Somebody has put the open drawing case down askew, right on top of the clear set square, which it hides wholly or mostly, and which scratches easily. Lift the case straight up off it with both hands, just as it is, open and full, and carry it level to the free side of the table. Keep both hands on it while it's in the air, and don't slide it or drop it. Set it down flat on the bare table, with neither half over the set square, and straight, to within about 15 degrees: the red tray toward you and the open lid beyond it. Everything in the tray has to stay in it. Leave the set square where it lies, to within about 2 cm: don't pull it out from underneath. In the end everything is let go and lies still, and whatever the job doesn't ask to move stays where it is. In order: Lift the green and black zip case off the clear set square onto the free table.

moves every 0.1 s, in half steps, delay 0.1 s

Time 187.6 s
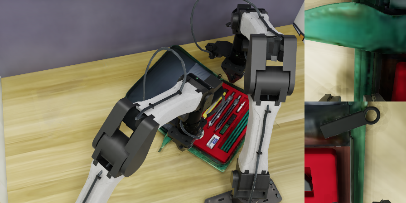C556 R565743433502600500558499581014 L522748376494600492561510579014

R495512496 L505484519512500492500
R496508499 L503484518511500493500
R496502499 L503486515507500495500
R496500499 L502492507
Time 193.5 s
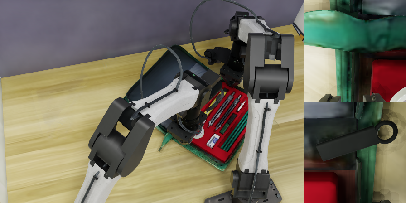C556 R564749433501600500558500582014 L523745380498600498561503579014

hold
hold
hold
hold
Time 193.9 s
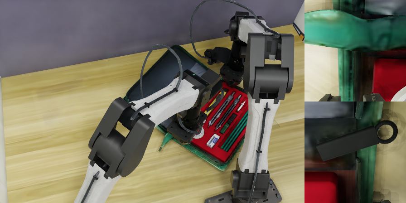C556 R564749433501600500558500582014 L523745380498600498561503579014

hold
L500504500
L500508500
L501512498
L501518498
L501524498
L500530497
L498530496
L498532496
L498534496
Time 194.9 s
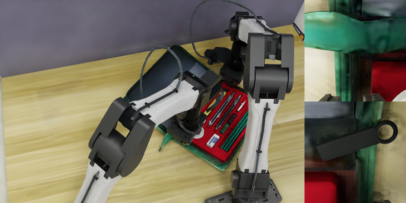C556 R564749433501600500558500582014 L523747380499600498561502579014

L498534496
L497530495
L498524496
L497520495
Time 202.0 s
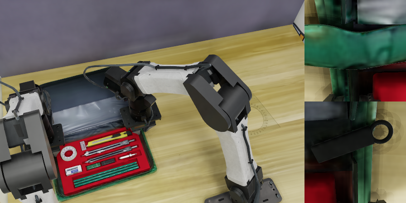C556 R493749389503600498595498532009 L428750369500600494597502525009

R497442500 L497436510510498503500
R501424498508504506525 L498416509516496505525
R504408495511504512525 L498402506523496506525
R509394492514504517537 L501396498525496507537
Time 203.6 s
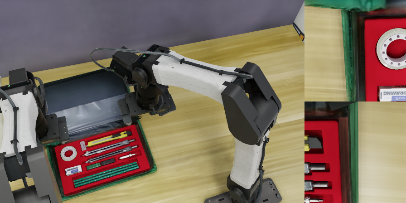C556 R495726387493600507595505532080 L429726366495600508597502525080

R493478502505504507500 L497470513513498503500
R496490502 L498482509509498502500
L499496504
hold
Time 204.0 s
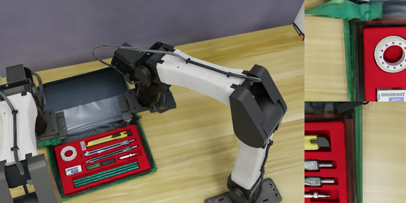C556 R495723387491599508595506531080 L429723367494599513597503526080

hold
hold
hold
hold
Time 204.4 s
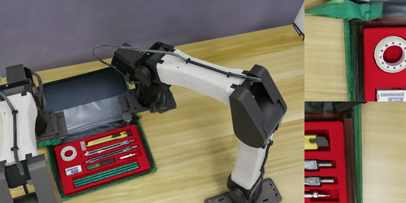C556 R495723387491599508595506530080 L429723367494599513596503526080

hold
hold
hold
hold
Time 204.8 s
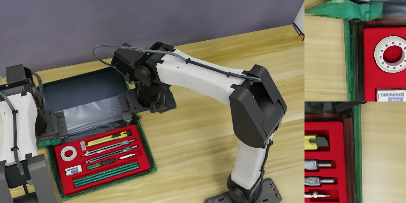C556 R495723387491599508595506530080 L429723367494599513596503526080

hold
hold
hold
hold
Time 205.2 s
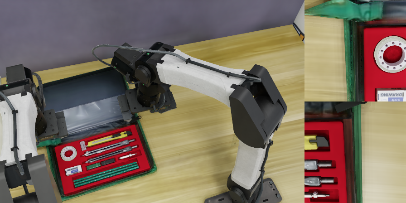C556 R495723387491599508595506530080 L429723367494599513596503526080

hold
hold
hold
hold
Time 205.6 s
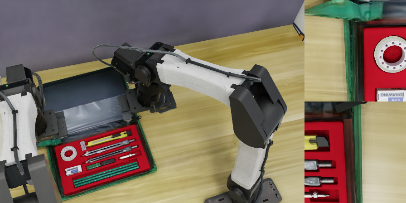C556 R495723387491599508595506530080 L429723367494599513596503526080

done
